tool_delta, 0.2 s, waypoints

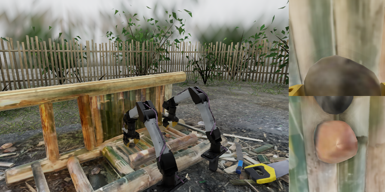R 222 580 1344, -9 99 15, 82 -1 57, 79. L -97 628 1127, -3 99 11, 83 -4 56, 57. Camera 781, 0 22 97, 100 0 0

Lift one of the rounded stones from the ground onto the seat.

R501500501500500500501 L509510497501503499495
